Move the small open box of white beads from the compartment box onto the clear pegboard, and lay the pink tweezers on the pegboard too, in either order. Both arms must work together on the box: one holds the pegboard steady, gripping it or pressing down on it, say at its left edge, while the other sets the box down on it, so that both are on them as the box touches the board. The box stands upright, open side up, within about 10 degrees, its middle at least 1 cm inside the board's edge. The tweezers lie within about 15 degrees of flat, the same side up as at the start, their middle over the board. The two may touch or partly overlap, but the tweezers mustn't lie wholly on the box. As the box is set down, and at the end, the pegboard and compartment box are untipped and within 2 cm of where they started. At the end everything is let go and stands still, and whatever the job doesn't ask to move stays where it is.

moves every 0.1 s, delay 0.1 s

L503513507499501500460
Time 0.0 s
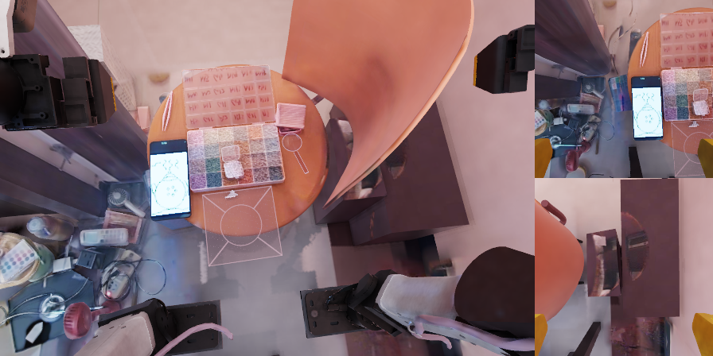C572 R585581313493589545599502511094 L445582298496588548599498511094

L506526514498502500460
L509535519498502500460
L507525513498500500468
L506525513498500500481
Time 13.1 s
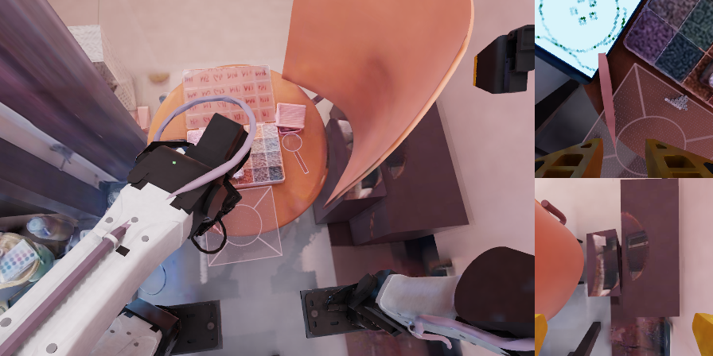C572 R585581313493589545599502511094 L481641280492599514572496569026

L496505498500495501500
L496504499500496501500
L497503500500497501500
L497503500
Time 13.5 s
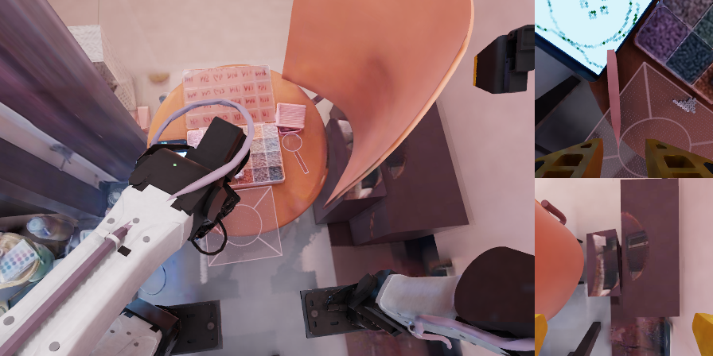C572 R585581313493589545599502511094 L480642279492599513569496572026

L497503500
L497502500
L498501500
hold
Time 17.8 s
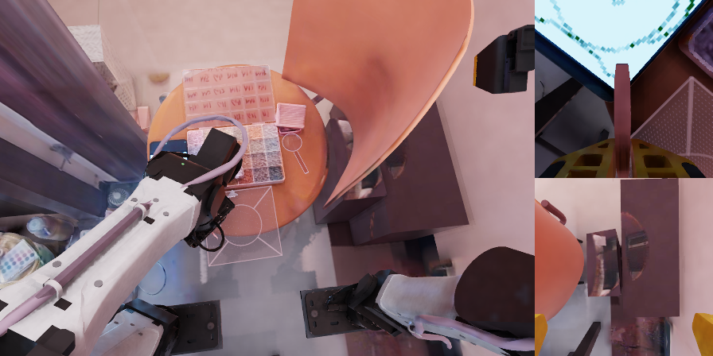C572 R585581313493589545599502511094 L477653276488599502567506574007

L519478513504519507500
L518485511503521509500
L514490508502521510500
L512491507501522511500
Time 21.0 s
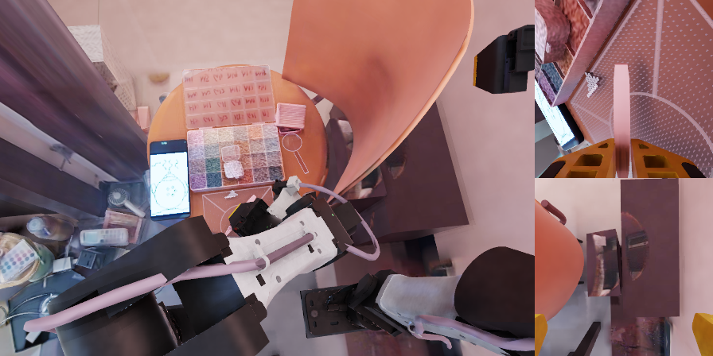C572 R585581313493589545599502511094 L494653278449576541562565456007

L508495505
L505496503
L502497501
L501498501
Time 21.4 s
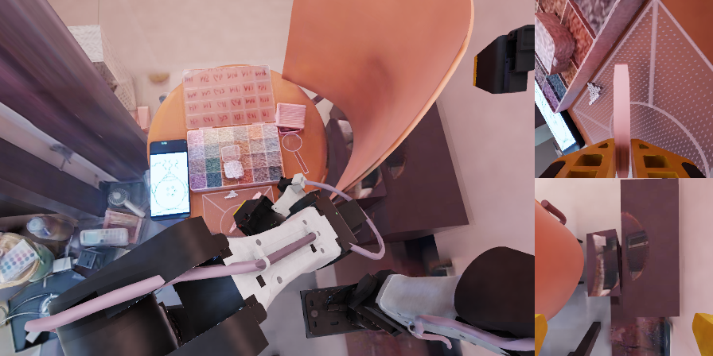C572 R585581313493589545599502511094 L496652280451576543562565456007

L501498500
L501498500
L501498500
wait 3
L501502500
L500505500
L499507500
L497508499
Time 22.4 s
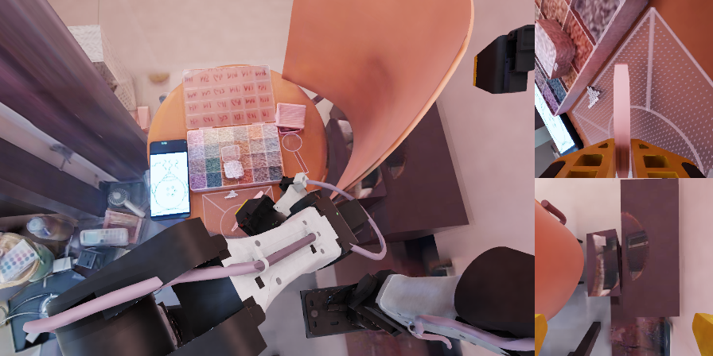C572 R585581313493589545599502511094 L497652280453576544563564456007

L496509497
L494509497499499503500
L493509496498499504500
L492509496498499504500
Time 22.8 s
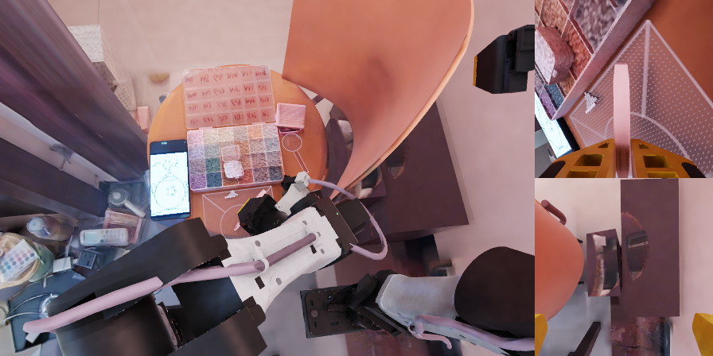C572 R585581313493589545599502511094 L499652281454577545565563457007

L493509496498499504500
L492509496498499504500
L492509496498499504500
L493507496499499503500
L494505497
L496503498
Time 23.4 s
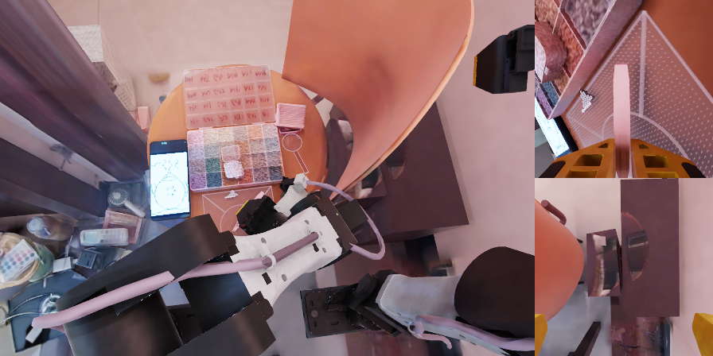C572 R585581313493589545599502511094 L498653280453576544563564457007

L498502499
hold
hold
hold
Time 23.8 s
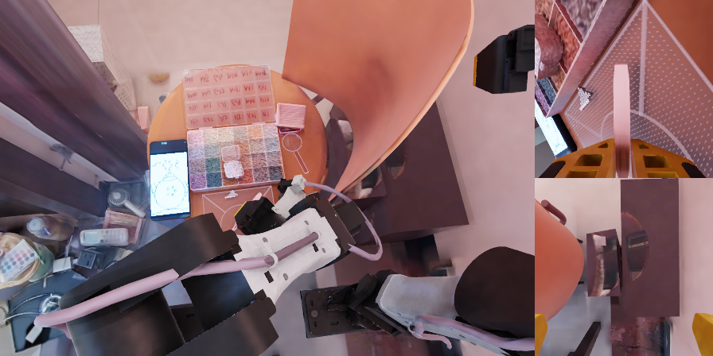C572 R585581313493589545599502511094 L497654280452576543563565457007

hold
L500501500
L500503500
L500503500
L500502499
L500502499
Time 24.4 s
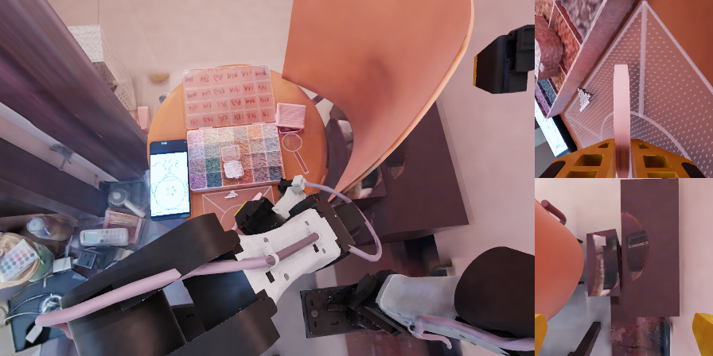C572 R585581313493589545599502511094 L497654280452576544563565457007

L500502499
L500502499
L500502499
L500502499
L500502499
L500502499
L500502499
L500500499
L500498499
L501497498499500500507
L501497498499500500507
L504497498499500499505
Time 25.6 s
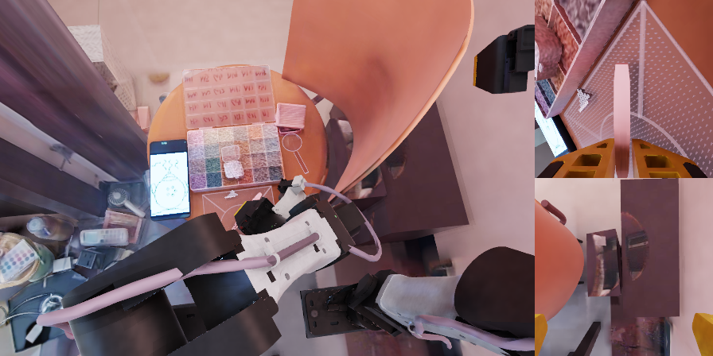C572 R585581313493589545599502511094 L497654280451575545562566457010

L507498496
L509498494
L511498493
L513497493
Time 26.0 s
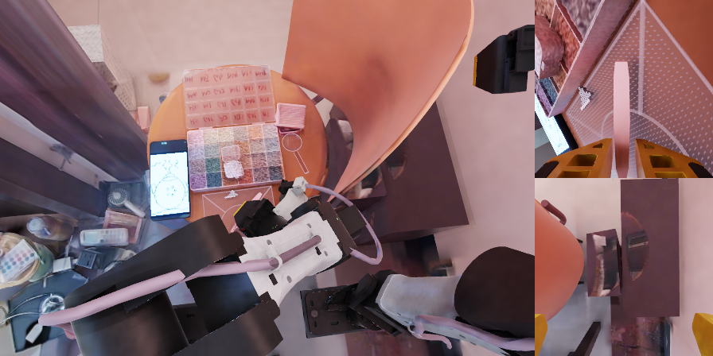C572 R585581313493589545599502511094 L497654279451574545561566457013

L514497493498499497500
L513497494499499497500
L513494495499498497500
L513491495499498497500
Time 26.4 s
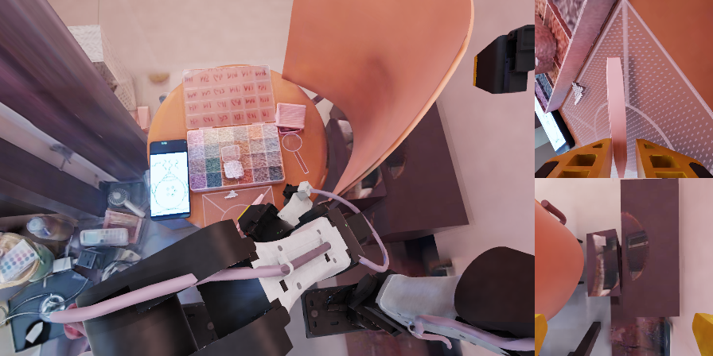C572 R585581313493589545599502511094 L499654277451574545561567457013

L511491498499499497500
L509492501500499497500
L507492502
L507492502
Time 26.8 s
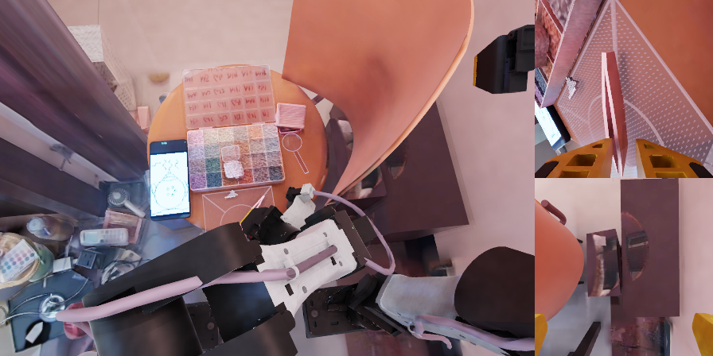C572 R585581313493589545599502511094 L500654276451575543562565456013

L507492503
L507492503
L506494503
L503496501
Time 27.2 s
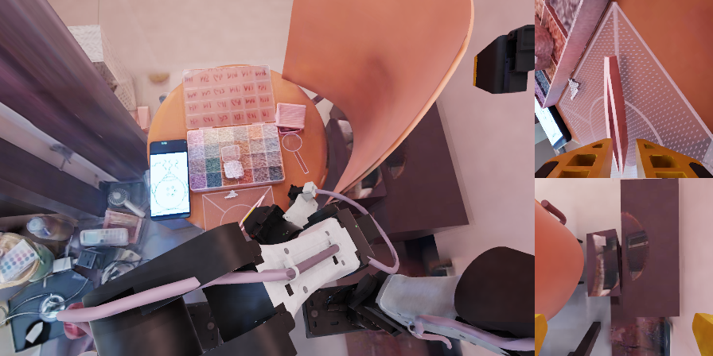C572 R585581313493589545599502511094 L501653276451576543563565457013

L501497500
L501497500
L501498500
L502498501
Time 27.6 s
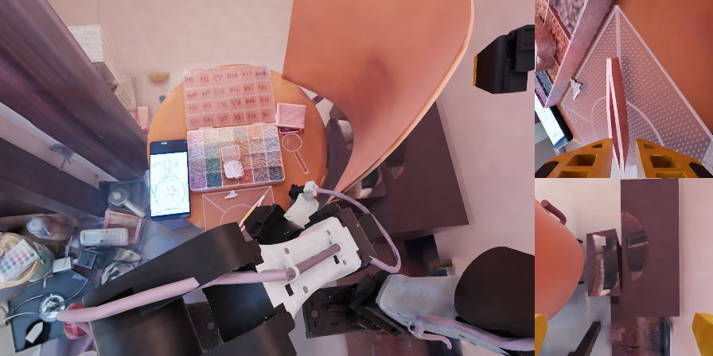C572 R585581313493589545599502511094 L501652276451576543563565457013

L501498501
L501498500
hold
hold
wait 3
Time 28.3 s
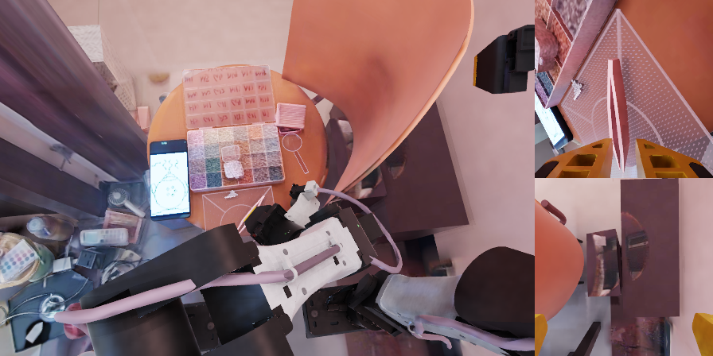C572 R585581313493589545599502511094 L502652276452576543563565457013

hold
hold
R492496488503500498460 L499494501501499496500
R485491476505501496460 L499488501501497493500
R478486466508501493460 L498484501501495491500
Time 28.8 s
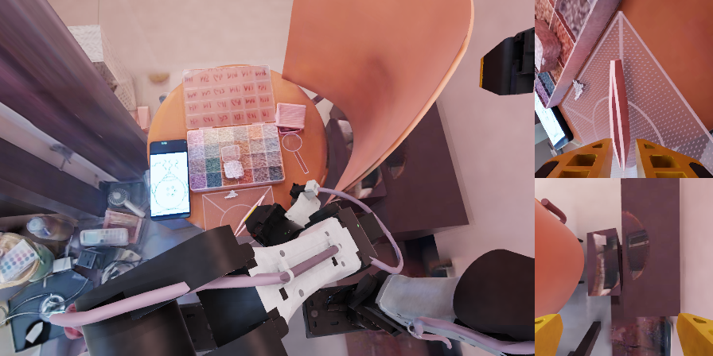C572 R584582311493589545599502511064 L502650277454577544565563458013

R483483473508501493460 L496490500500496494500
R482487473507500494460 L494495501500494493500
R479494473505498496476 L493497502500493492500
R475496469505496495495 L491497503500492490500
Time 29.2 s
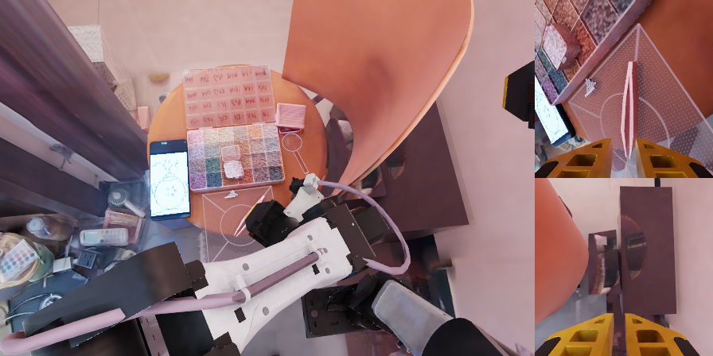C572 R577577301499585553599495510003 L503645277460581544572557461013

R480493476505496495500 L491501501499494493500
R477495476504493496500 L491503501499493493540
R473501475502491497500 L491505501499492492540
R467504471502488497500 L489504502500491491521
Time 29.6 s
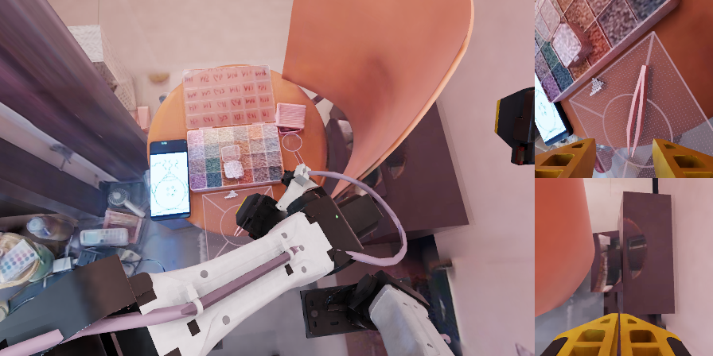C572 R570575293501582558599489513000 L502643278466584542580549466044

R473500478503490498500 L491504501500493493500
R472503479502489499500 L490505501499493493500
R468509479500487500500 L490506502499492492500
R463514476499485500500 L488505503499491491500
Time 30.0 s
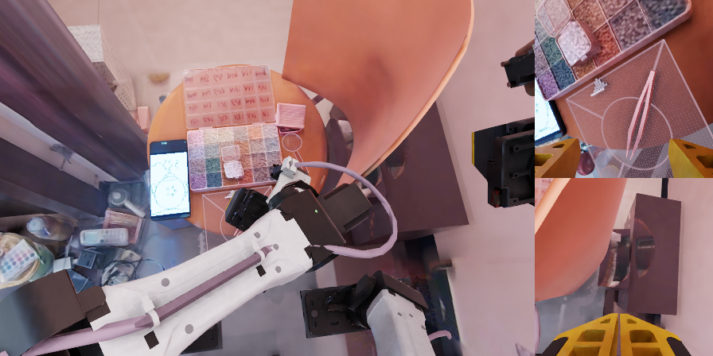C572 R561575285498580560596485523000 L501642279472587541587541473056

R473509481500489500500 L491505501499493494500
R475513481499490500500 L490506502499492493500
R474519482497490501500 L489507504499491491500
R475522482496492501500 L487506505499490491500
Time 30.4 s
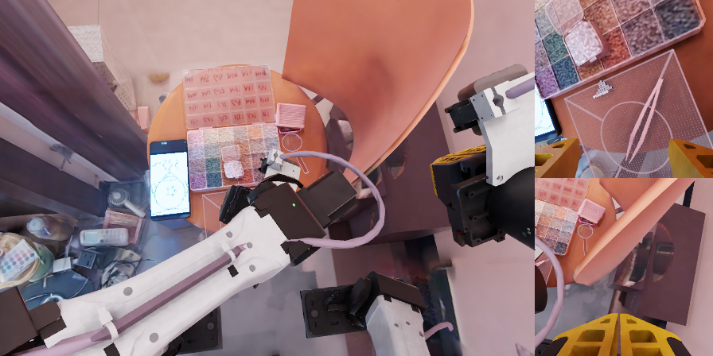C572 R550578278488580559591485539000 L499641281478589541593532481056

R478524483496495501500 L487505507499488490500
R479528485495498501500 L486506509498486488500
R482533488493501501500 L485507511498485488500
R486536490492506502500 L485507511498486488500
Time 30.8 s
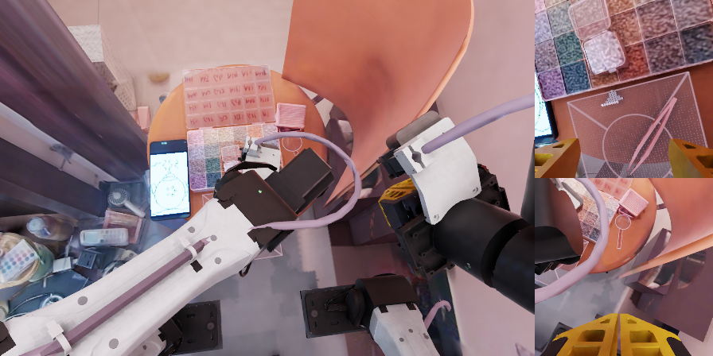C572 R540585273478582553583488555000 L497639284484590540598521492056

R493530495494509501500 L488508508497489491500
R494531497494511502500 L490508509497489493500
R493533498494511502500 L492507512497489493500
R491539496493509502500 L492505516497488492500
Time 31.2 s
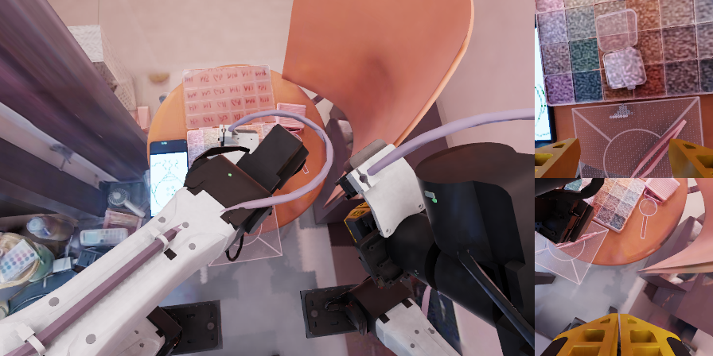C572 R534596270474586544581494558000 L493639289489592538599509506056

R494528498495509502500 L496505514497491494500
R495528499495510502500 L502503515498494495500
R494532500495510503500 L506502516498495496500
R493540498493509502500 L506501519499495496500
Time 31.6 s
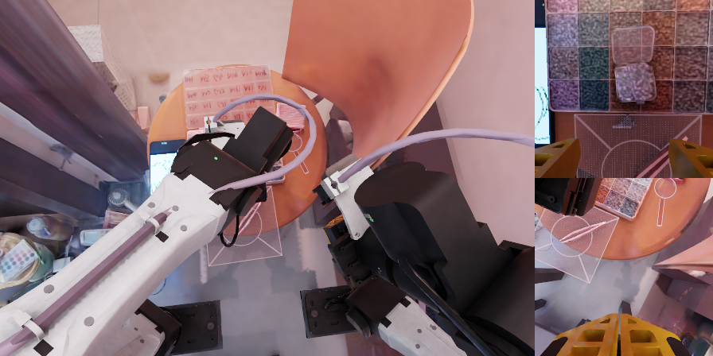C572 R529609268474589537584501554000 L491638293491593535598503517056

R496530499494508502500 L504502516499496497500
R496526499495508502500 L502504510498497498500
R495524499495507502500 L501505507
R496526498494507502500 L501505505
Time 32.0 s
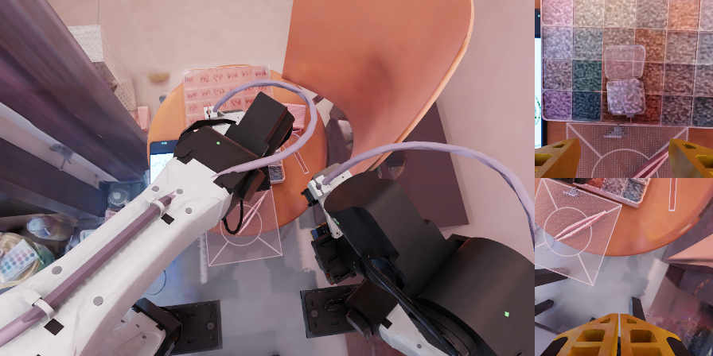C572 R527619268476591533587506548000 L492637296493593535598500520056

R497523498495506502500 L500506505
R496519498495505501500 L500506504
R497513498496504501500 L500505503
R497511499497503501500 L500502503
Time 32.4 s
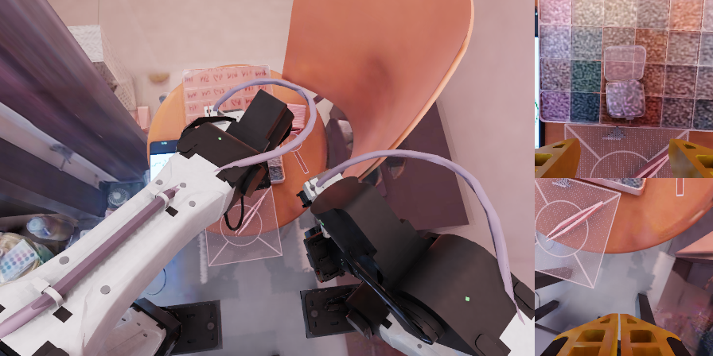C572 R526626268476592530590509543000 L492638296492594533598500521056

R498512499497503501500 L500500503
R498513499497503501500 L500500502
R498513498496503501500
R498512498496503500500
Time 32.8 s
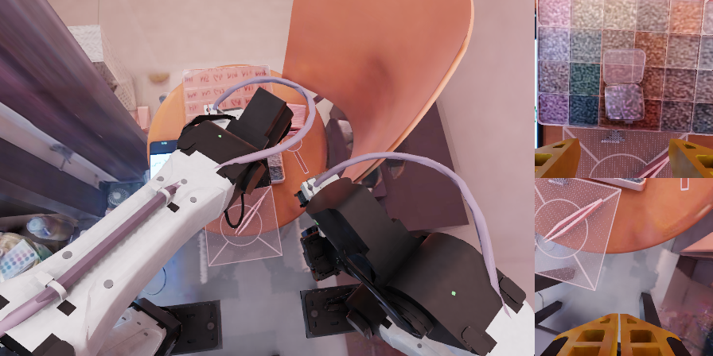C572 R526628268476593529590511541000 L492639297493594533598500522056

R498511499497502500500
R499509499498502500500
R500506499
R500505499
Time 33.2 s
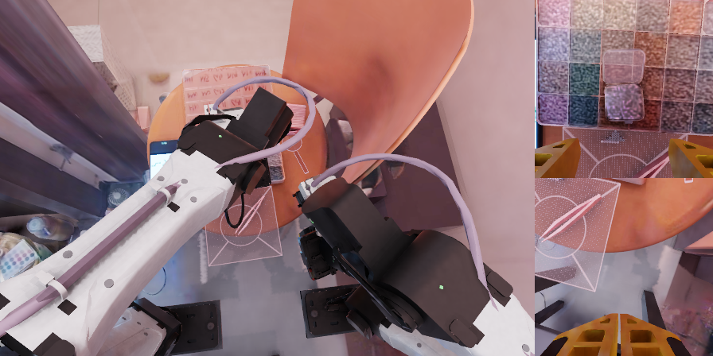C572 R525630268476593528591511540000 L492639297493594533598500522056

R499504499
R500504499
R500504499
R500503499
hold
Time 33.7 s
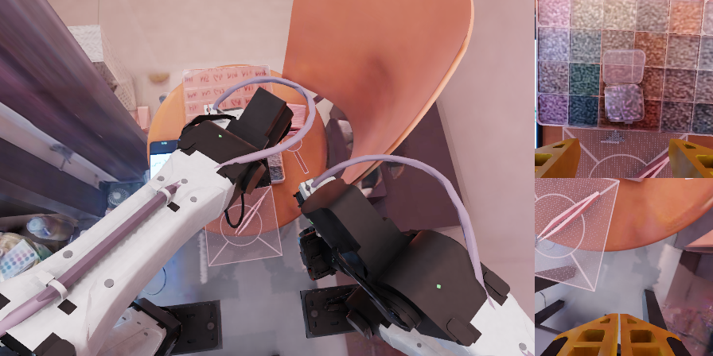C572 R526631268477593527591512539000 L492639297493594533598500522056

hold
hold
L500508502
L499516505
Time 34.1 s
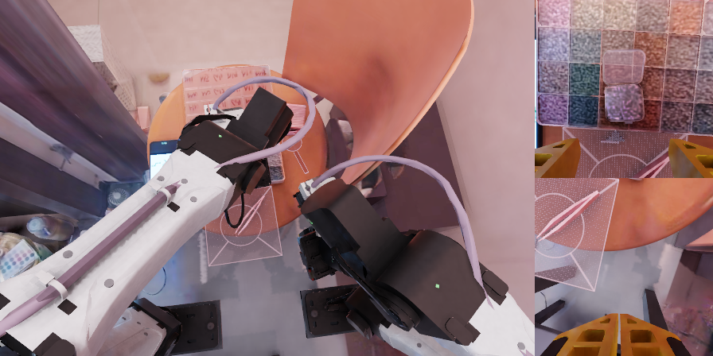C572 R525632268477593527592512538000 L492639297493594533598500522056

L497523504
L493526499497500502500
L493524494496500503500
L493521493496501502500
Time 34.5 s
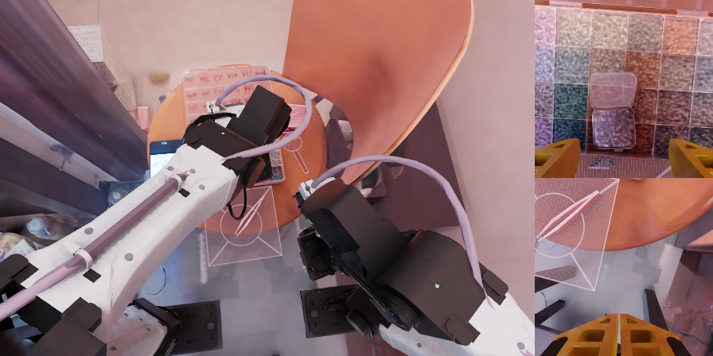C572 R525632268477593527592512539000 L493643302494593537597497523056

L494519494497501502500
L494519494497501502500
L494518493496501502500
L494518492496500502500
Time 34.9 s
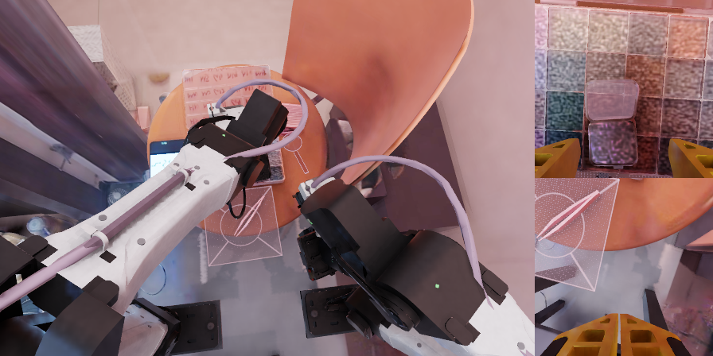C572 R525632268477593527592512539000 L493646303494593537597497522056

L494517493496500502500
L495517492496501502500
L494514491497501502500
L495511490497501502500
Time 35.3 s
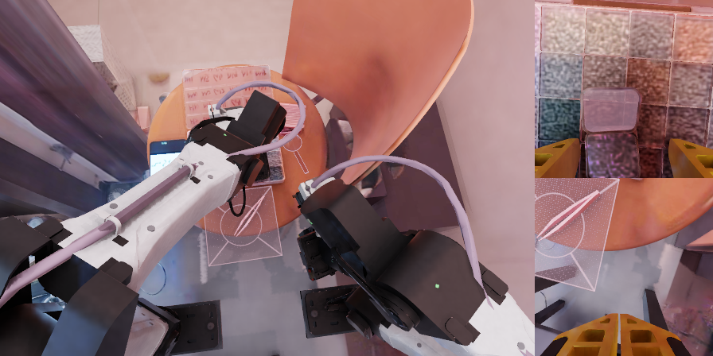C572 R525632268477593527592512539000 L493649304494593537597497522056

L495509490497500502500
L495508490497500502500
L495508490497500502500
L495508490497500502500
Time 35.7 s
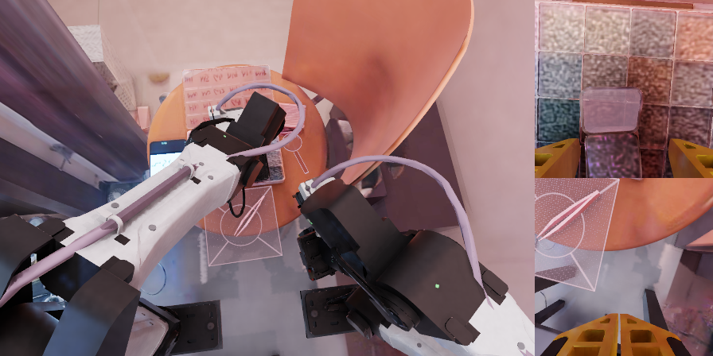C572 R525632268477593527592512539000 L493650304494593536597498522056

L496506493
L498504495
L499502497
L499501498
